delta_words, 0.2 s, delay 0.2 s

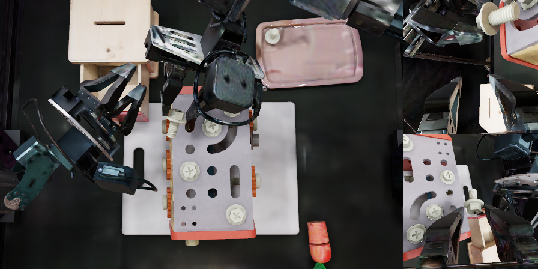R -37 465 89, -42 68 -60, -89 -44 13, 31. L -103 478 137, 67 18 72, 10 94 -32, 39. Camera 698, -1 99 12, 100 1 0

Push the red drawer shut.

R right 12 up 16 near 40 tipaway 15 ccw 10 tipright 7 close 31 L left 4 down 17 near 6 tipnear 14 ccw 8 tipright 9 open 1
